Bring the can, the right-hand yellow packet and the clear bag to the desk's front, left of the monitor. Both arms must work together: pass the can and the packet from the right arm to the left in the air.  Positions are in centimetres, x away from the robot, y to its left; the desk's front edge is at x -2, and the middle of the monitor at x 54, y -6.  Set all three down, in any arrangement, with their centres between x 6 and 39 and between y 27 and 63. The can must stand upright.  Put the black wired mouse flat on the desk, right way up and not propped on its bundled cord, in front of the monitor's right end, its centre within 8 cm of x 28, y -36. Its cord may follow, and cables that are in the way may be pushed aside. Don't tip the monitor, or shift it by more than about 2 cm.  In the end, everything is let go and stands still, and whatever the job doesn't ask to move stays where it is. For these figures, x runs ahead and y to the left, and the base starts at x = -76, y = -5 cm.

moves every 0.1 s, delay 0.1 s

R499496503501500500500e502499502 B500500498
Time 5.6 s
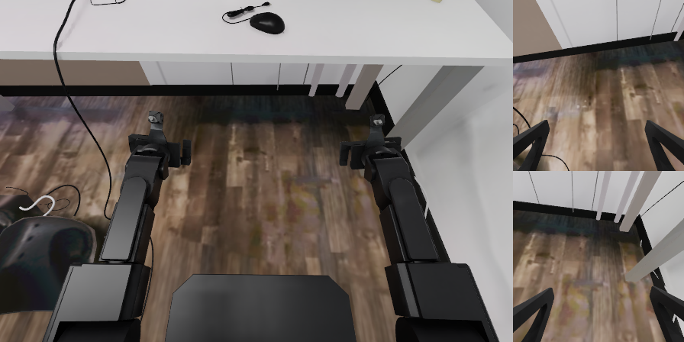C560 R573629347510553584599483499100e577603230 L436626348492553584599516499099e428604230

R494487510505499502500e506498507 L502498501
R489471521511497504500e512494515 L502498502
R484453531515495505500e519490525 L501498501
R481440536519495505500e524486532 L501498501
R478431535521495506500e528482536 L501498501
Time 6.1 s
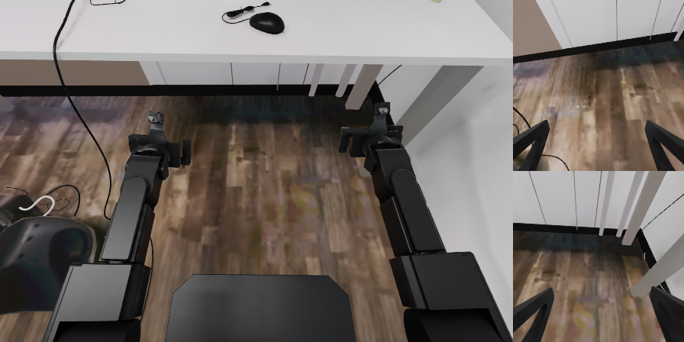C560 R571617355506540591599490497100e582600235 L436626348492553584599516499099e428604230

R476431531521494507500e531477538
R477432526520494507500e533472539
R482438521518495506500e534467539
R486445515516497505500e534463537
R493456510512499504500e533460534
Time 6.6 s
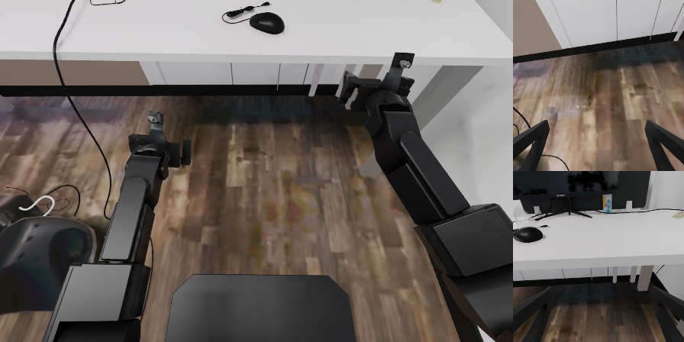C560 R564585369500506600600506499100e598588253 L436626348492553584599516499099e428604230

R499466505509500502500e532458529
R508474502506502500500e530457525
R515483499503504499500e528456520
R521489496502506497500e525458516
R525495494500507495500e522460512
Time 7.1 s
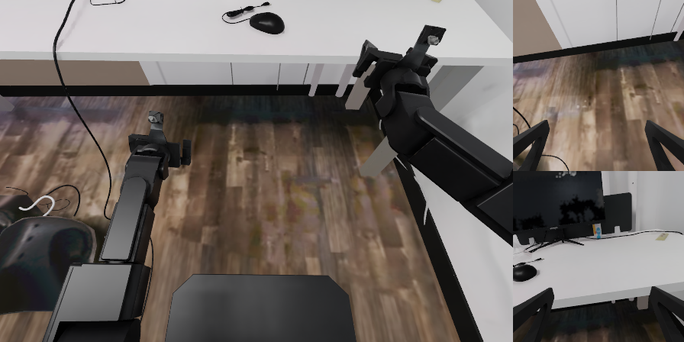C560 R572572371510494599599511491100e612567265 L436626348492553584599516499099e428604230

R527499492499507494500e519464508
R527499491498506494500e517469504
R524501491498506495500e513475502
R517501492499504496500e509482502
R506501495498501497500e505489501
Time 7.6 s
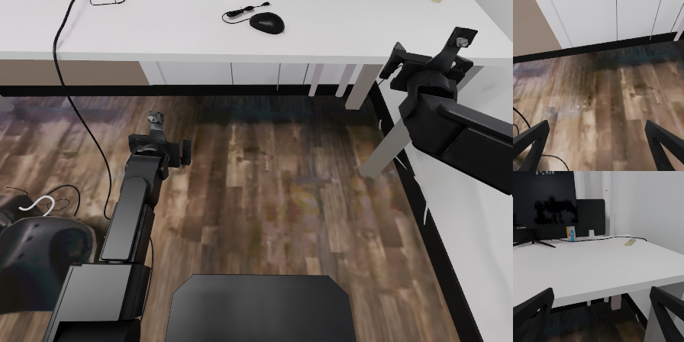C560 R588571367524493597597502476100e621552268 L436626348492553584599516499099e428604230

R499501497e502495501
R496499499
R495500499
R496500500
R496501500
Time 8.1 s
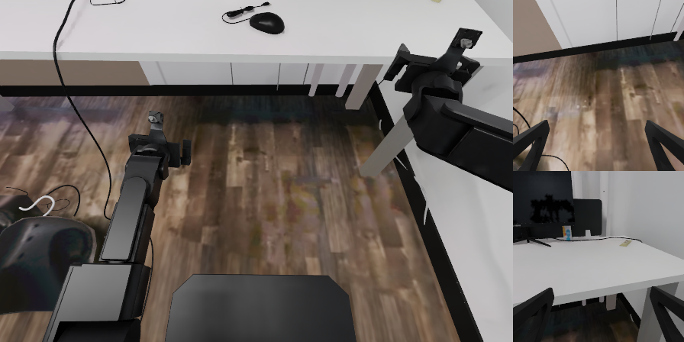C560 R589571367525493596597500474100e622550268 L436626348492553584599516499099e428604230

R496501500
R497500499
R498500499
hold
hold
hold
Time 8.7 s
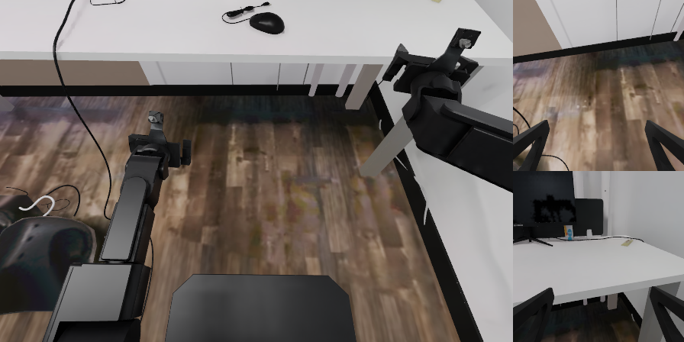C560 R588571366525494597597500475100e622550269 L436626348492553584599516499099e428603231

L503496503501501500500e498499503
L510485513504504498500e493497511
L521468526507509497500e484492524
L530447539511513498500e476486539
L538433544514517498500e470479548
L545425540514520497500e466472552
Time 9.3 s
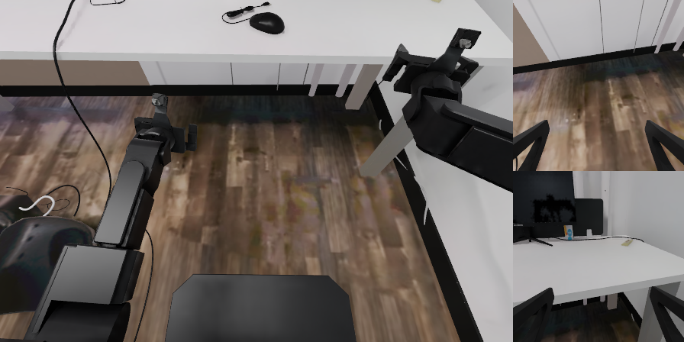C560 R588571366525494597597500475100e622550269 L445615357506547588599509488099e421599240

L548424532513522498500e463464554
L548425524512523500500e461456553
L543432515509522501500e461449550
L536441506505521502500e462443545
L527451499503520503500e463440537
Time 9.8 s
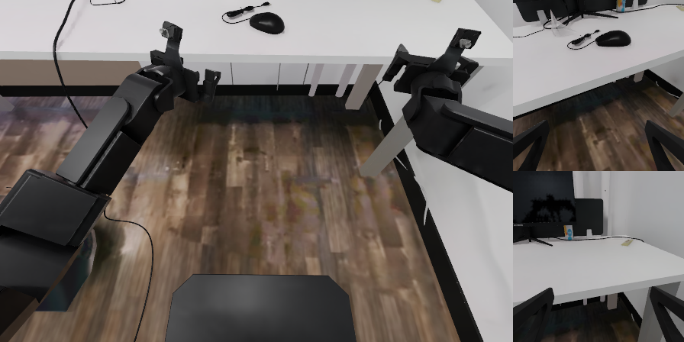C560 R588571366525494597597500475100e622550269 L467582369542532585589505454099e404580265

L516461494500517504500e465438529
L506471491497513504500e468439521
L498478489496510504500e472442513
L492484489496507504500e476448507
L488489490495504503500e480455502
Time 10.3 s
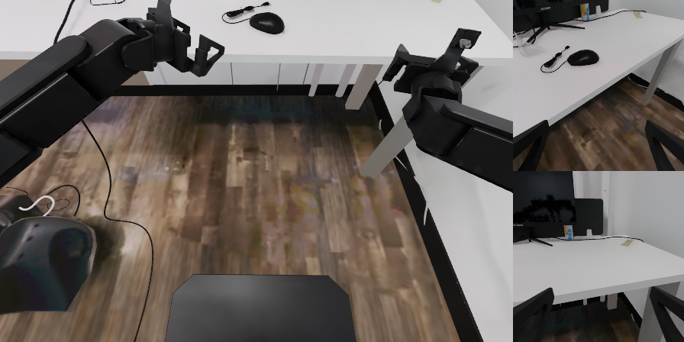C560 R588571366525494597597500475100e622550269 L470565366560538570575502434099e388550277

L488492491495503502500e484463499
L491493492497502502500e489473498
L494495495e493484498
L501498495e498493500
L504499497
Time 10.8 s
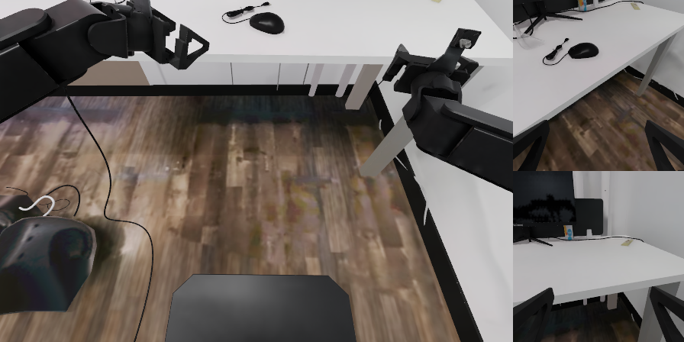C560 R588571366525494597597500475100e622550269 L465563364561543567574500433099e382537277

L504498497
L503497498
L503497498
L502498499
hold
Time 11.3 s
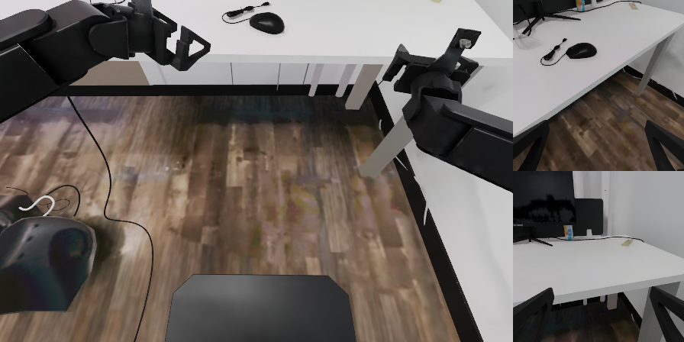C560 R588571366525494597597500475100e622550269 L466563364561543566573500432099e382537277

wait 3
B505499501
B509498502
B514497503
B518496503
B520496503
B521495503
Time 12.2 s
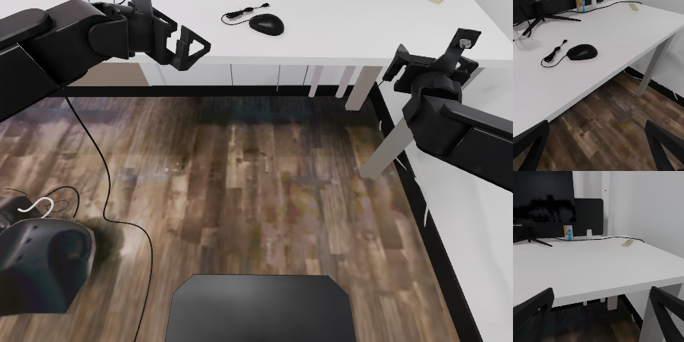C560 R588571367525494597597500475100e622550269 L466563364561543566573500432099e382537277

B521495504
B521495504
B521495504
B521496504
B521496504
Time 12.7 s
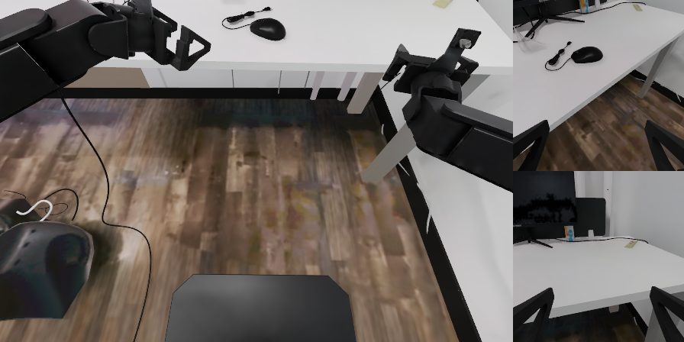C560 R592575370524494597597500476100e626553273 L469566366561543567574500433099e386540279

B521496503
B521495503
B520495503
B520495504
B520495504
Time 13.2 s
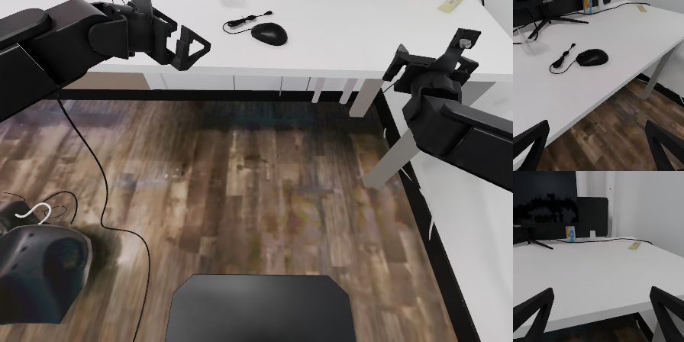C560 R592573370523494597597500477100e627552273 L469565365560543567574500433099e387539277

B521495504
B521495504
B521495503
B521495503
B521495504
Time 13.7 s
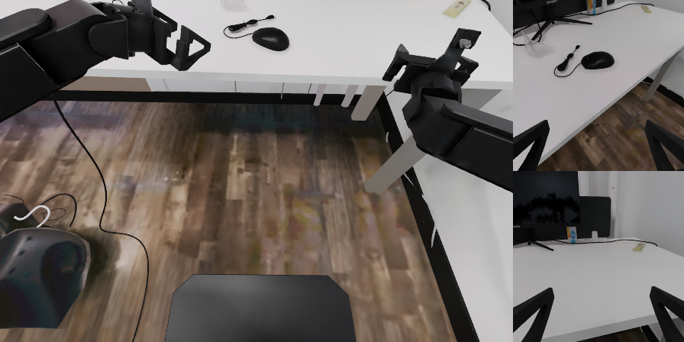C560 R592572369525494597597500475100e625551271 L469564367562543566573500432099e385538281

B520495504
B520496504
B520496503
B521496503
B521495504
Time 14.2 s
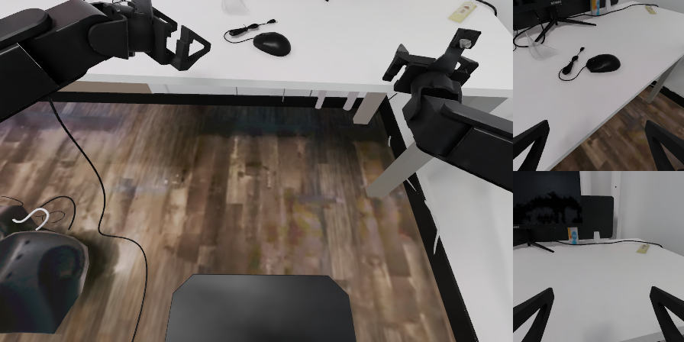C560 R592575371525494597597500475100e625554273 L469567368561543566573500432099e385541281

B521495504
B521495504
B521495503
B521495503
B520495503
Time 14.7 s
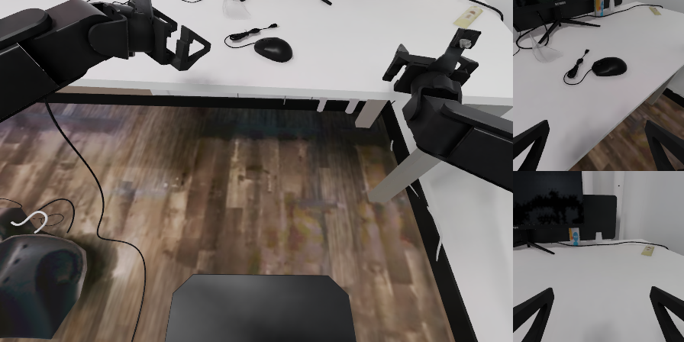C561 R590574369523494597597500477100e625553272 L467566365560543567574500433099e385540277

B520495504
B520495504
B520495504
B521495504
B521495504
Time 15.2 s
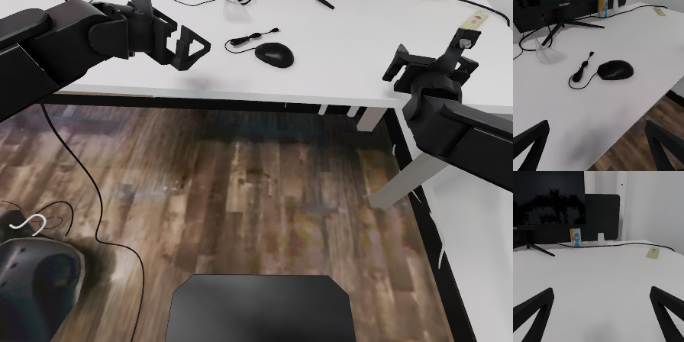C559 R592572370524494597597500475100e626551272 L469564367561543567574500432099e386538280

B521496503
B521496503
B521496503
B521495504
B520495504
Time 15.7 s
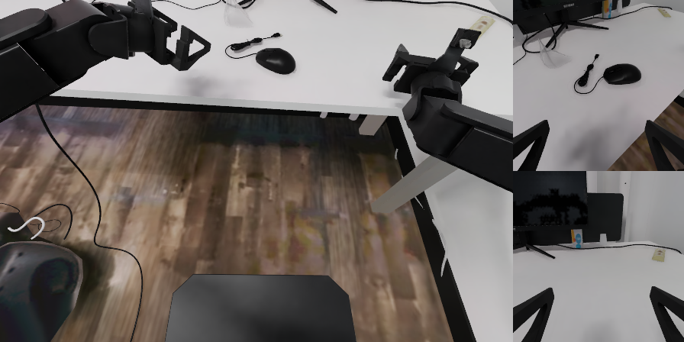C560 R591574366524494597597500476100e625552269 L468565363561543567574500432099e385539276

B520495504
B520495503
B520495503
B521495504
B521495504
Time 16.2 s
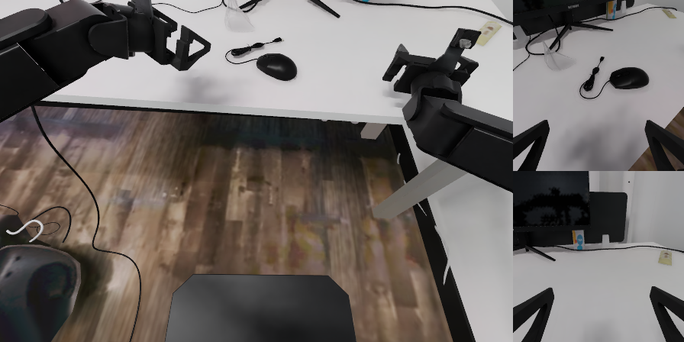C560 R593574369524494597597500476100e627553272 L470566365561543567574500433099e387540278

B521495504
B521495504
B521495503
B521495503
B520495503
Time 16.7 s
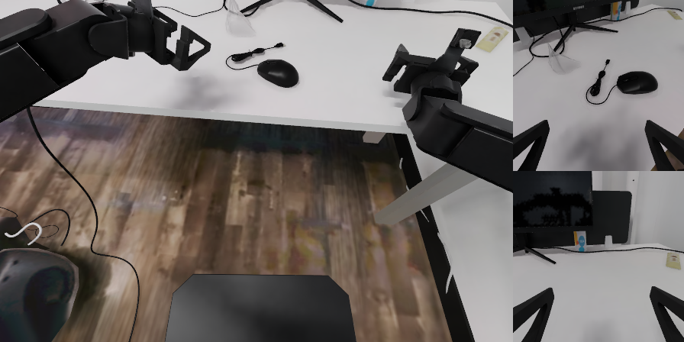C561 R591574368524494597597500476100e625552271 L468565364561543567574500433099e385539277

B520495504
B520495504
B520496504
B521496504
B521496503
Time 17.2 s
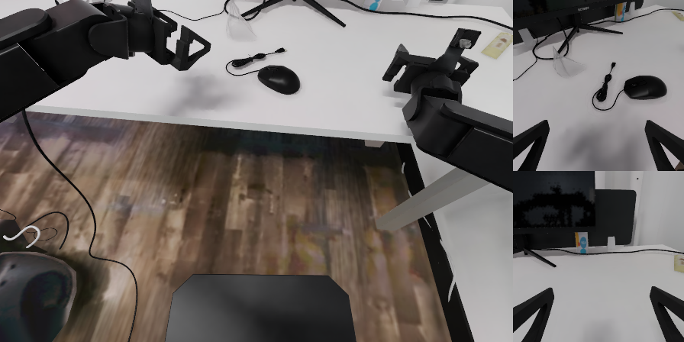C561 R591575366524494597597500476100e625554268 L468567363561543567574500432099e385541276

B521495503
B521495503
B521495504
B520495504
B520495504
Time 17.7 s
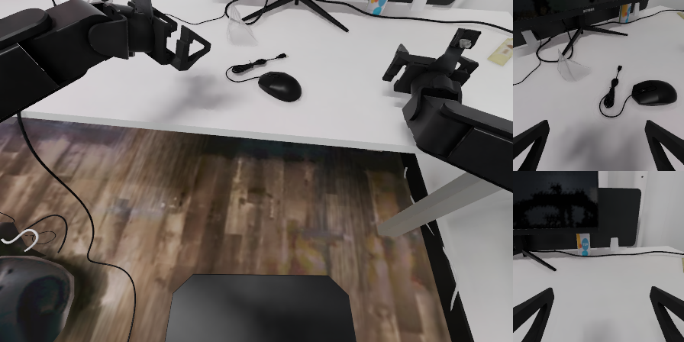C559 R592573371525494597597500475100e626551273 L469564368561543567573500432099e386538281

B520495504
B520495503
B521495503
B521495503
B521495504
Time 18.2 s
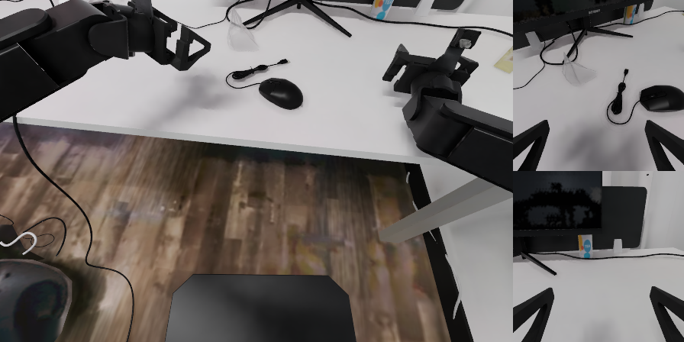C560 R591574368524494597597500475100e624553271 L468566365561543567573500432099e384540278

B521495504
B521495504
B520495504
B520495503
B520495503
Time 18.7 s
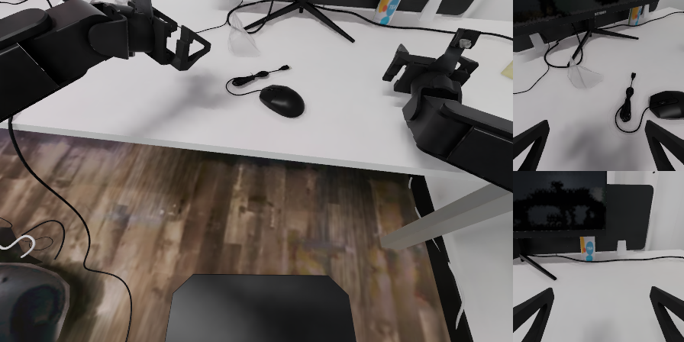C560 R594576370524494597597500476100e629555273 L471568367561543567574500433099e389542279

B520495504
B521495504
B521495504
B521495504
B521495503
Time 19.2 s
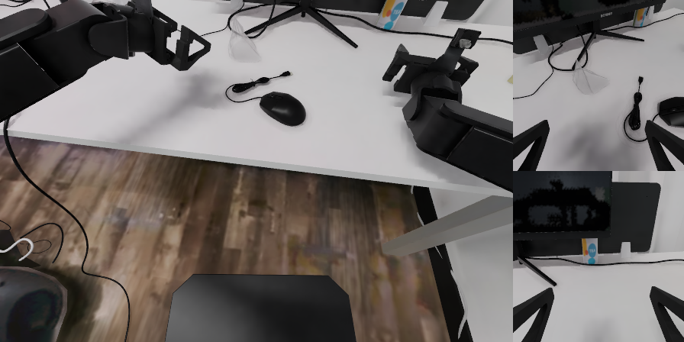C561 R593578366524494597597500476100e627557268 L470570362561543567574500433099e387544274

B521495503
B520495504
B520496504
B520496504
B520496503
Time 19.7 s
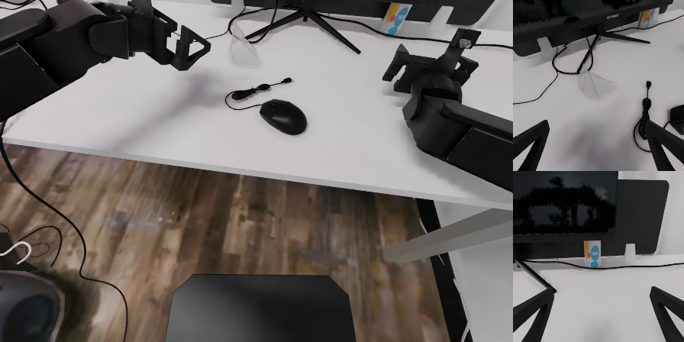C560 R593570369524494597597500476100e627548271 L470561366561543567574500432099e387535278

B521495503
B521495503
B521495503
B521495504
B520495504
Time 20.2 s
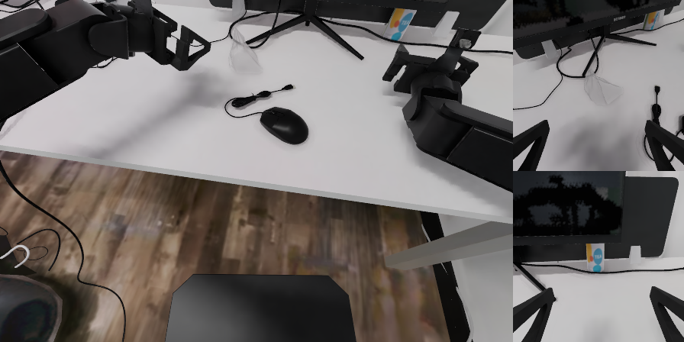C561 R590570370524494597597500476100e624549272 L467562367561543567574500432099e384536280

B520495504
B520495504
B520495503
B521495503
B521495504
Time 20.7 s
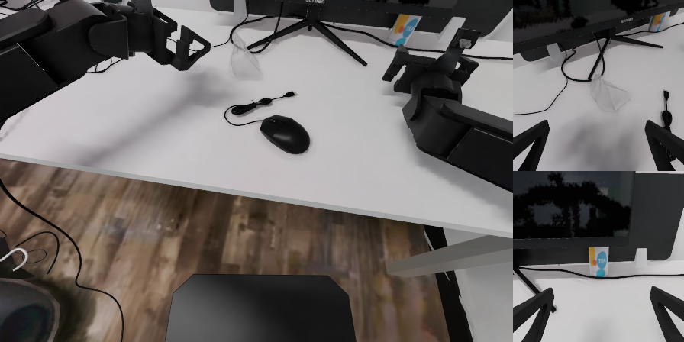C560 R590576371524494597597500476100e624554274 L467567368561543567574500432099e384541281

B521495504
B516496503
B511497501
B506498500
hold
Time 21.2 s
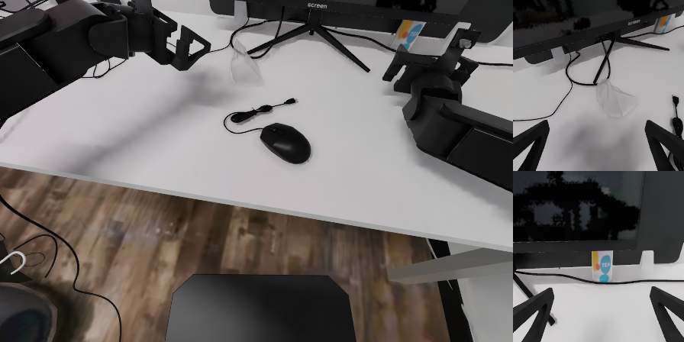C561 R593575367526494596597500474100e626554268 L471567365562543566573500431099e386541279

hold
hold
R503503511 L507504503499497500500
R506506521 L513508505498494500500
R514509532 L526512504498493501500
R512510537 L535516502498494501500
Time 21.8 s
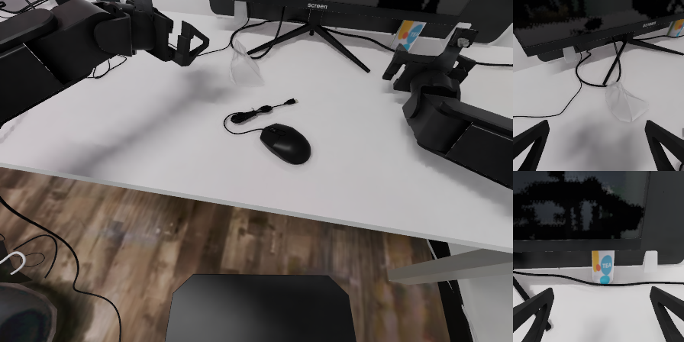C561 R595577371524494597597500476100e625554270 L470567369555543572580500439099e388542280

R511509531501501500500 L533516497497497500500
R512509526 L526515497497497501493
R512508523 L519511500498495501493
R509506522 L521510499498497500500
R505503519 L521511497498499501500
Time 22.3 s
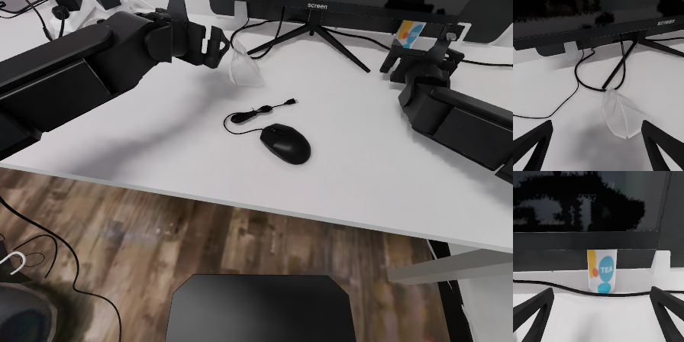C561 R599582383523494597597500477100e620555275 L479572371545545577586500450092e397547287

R504503514 L515510497499499501500
R504503512 L512508498499499500500
R503502510 L510508498499499500500
R501501510 L511507498499499501500
R500501510 L510508498
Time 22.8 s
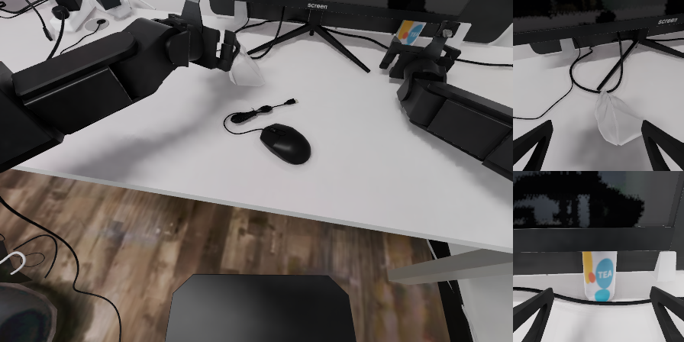C561 R602583389524494597597499476100e617555279 L483574372542545579588500453092e401550290

R500501510 L511508498498499501500
R500501509 L508507499
R500500506 L509506498
R499499504 L506505498
R498499503 L504505498
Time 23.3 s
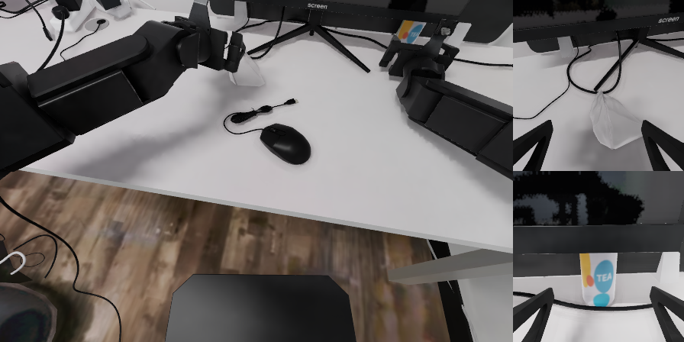C561 R603584391524494597597499475100e616555280 L486575372540546579589499455092e404551292

R497499503 L504505498
R497500502 L504505498
R498500501 L503504498
L501503499
hold
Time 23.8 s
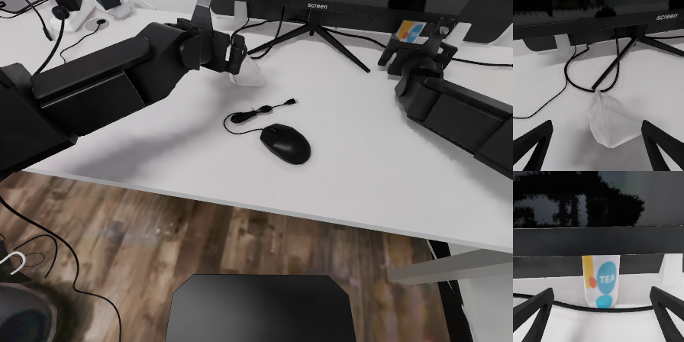C561 R602584392524494597597500476100e615555281 L487576371541547579589500454092e404551292

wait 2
R502500510500500500495 L504506506500499500492
R504499520500500500495 L508511512500498500492
R505499516 L507510510500498500485
R506499514500501500493 L504508512500498500485
R507503513499500500493 L502507514501498500485
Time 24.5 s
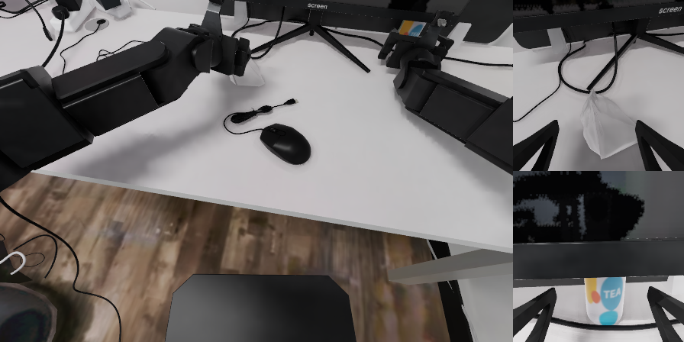C561 R602583398523493597597501477091e611554286 L490580374539548578590499455070e409553294

R508502515 L503507516501498500485
R504499513 L504505512501499500489
R503500510500501500493 L501502511501499500486
R504502507500501499493 L500500511501499499491
R504502507 L501499511501499499495
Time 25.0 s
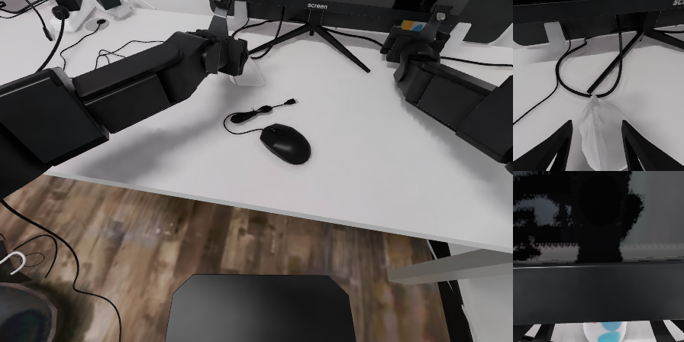C561 R604583404524493597597501476082e607553289 L492584378538549579590499457048e412554296

R503501507 L501499510
R503500507 L501499510
R502499505 L500498509
R502500502 L499497506
L499495504
